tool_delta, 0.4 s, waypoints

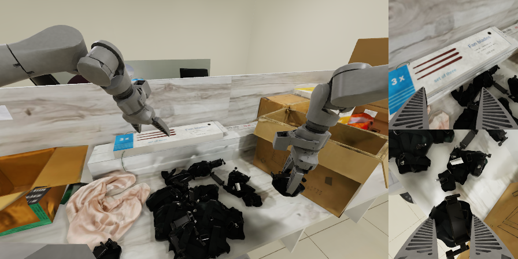R 348 451 435, -5 100 7, 31 -6 95, 80. L -168 307 572, 13 83 54, 97 0 -22, 119. Base. Camera 586, 0 46 89, 100 0 0

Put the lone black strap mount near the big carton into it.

R502502490499500500460 L500500500500500500500 B500500500
